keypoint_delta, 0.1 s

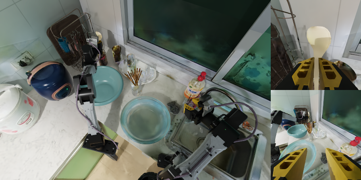R 250 635 298, -51 26 82, 85 1 52, 45. L -267 747 842, 21 -1 98, 98 4 -21, 7. Camera 981, -1 86 51, 100 1 0

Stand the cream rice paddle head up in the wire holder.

R500500500496500498504500503 L504545499491525500505526497
